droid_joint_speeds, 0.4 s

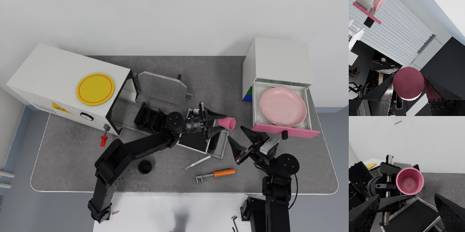R joints -12 33 25 7 -51 15, 256 -218 277, 77 63 -5, 60 -75 -28, 73. L joints -45 119 75 60 42 -138, 307 -179 267, 3 -98 21, 63 18 76, 39. Camera -3 3 982, 42 0 -91, 0 -100 0

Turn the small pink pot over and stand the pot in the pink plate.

[0.32, 0.18, 0.05, 0.12, 0.32, -0.01, 0.15, 0.00, 0.00, 0.00, 0.00, 0.00, 0.00, 0.64]
